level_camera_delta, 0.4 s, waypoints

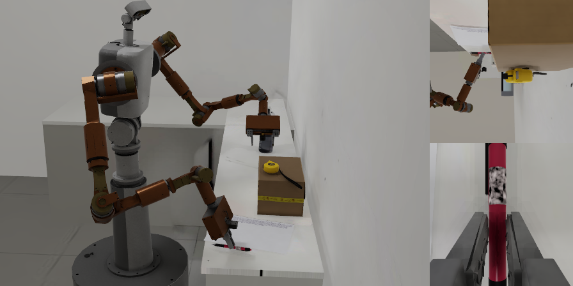R 56 897 1440, 41 91 -11, -24 -1 -97, 8. L 214 740 2028, -8 50 -87, 100 -1 -10, 84. Base. Head -10 50. Camera 934, 0 34 94, 100 0 0

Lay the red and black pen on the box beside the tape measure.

R578453571505490499492 B500500500 E500499
